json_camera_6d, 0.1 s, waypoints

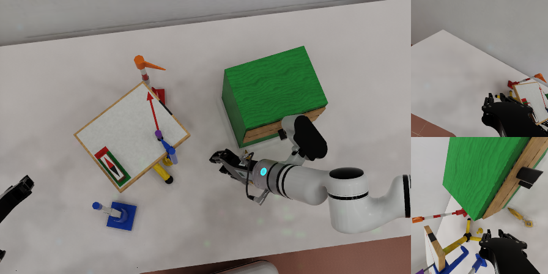R 32 57 881, -53 -7 85, 62 65 44, 28. L -314 86 706, -4 -28 96, 82 -55 -13, 27. Camera 935, 0 -26 -97
{"right": {"position": [0.032, 0.057, 0.881], "rotation": [0.585, -0.754, 0.299, 0.616, 0.653, 0.440], "gripper": 0.028}, "left": {"position": [-0.314, 0.086, 0.706], "rotation": [-0.566, -0.784, -0.256, 0.823, -0.552, -0.131], "gripper": 0.027}}

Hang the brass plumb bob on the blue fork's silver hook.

{"right": {"position": [0.034, 0.058, 0.880], "rotation": [0.598, -0.740, 0.307, 0.608, 0.669, 0.428], "gripper": 0.029}, "left": {"position": [-0.314, 0.086, 0.706], "rotation": [-0.569, -0.781, -0.258, 0.821, -0.556, -0.131], "gripper": 0.027}}
